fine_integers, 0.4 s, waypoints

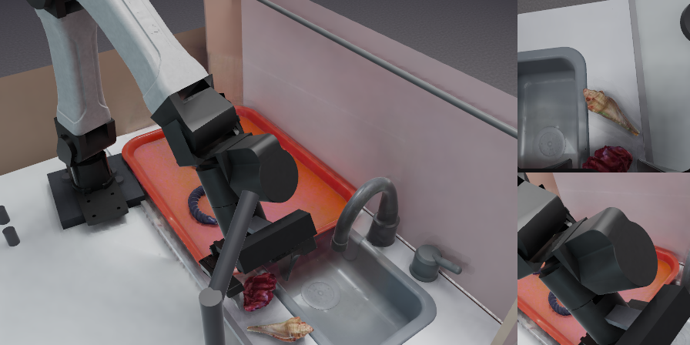R 147 -345 30, 13 -48 -87, -99 -5 -12, 73. Camera -44 -704 557, 36 69 -63, 88 -47 0
14748,-34524,3032,20085,-19630,6504,7270

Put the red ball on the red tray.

14582,-34198,2547,20152,-19740,6273,7400
